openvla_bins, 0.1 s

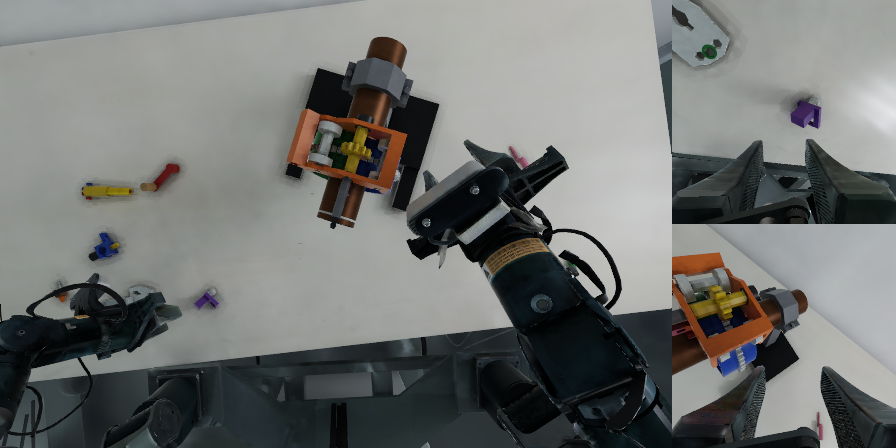R 134 -66 394, -17 -71 68, 73 -56 -40, 50. L -305 171 614, 41 8 91, 72 -64 -27, 39. Camera 696, -1 -2 -100

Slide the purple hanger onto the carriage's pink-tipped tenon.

128 128 128 128 128 128 127 129 128 127 133 125 141 102
